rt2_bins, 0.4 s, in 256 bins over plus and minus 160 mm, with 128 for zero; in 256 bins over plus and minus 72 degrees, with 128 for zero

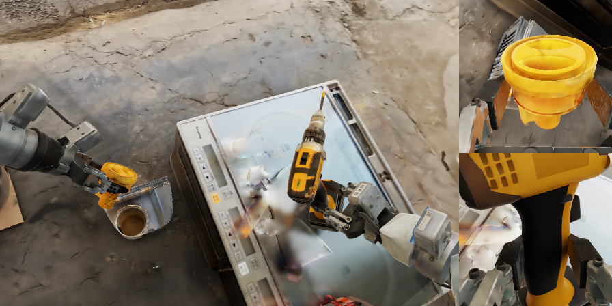R 442 -358 312, 42 59 -69, 89 -41 19, 38. L 356 19 225, 16 -59 -79, -44 -76 48, 63. Camera 213 -130 863, 41 -8 -91, 27 -94 20

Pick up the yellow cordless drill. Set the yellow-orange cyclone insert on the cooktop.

0 131 136 136 152 129 122 255 168 90 151 100 110 97 200
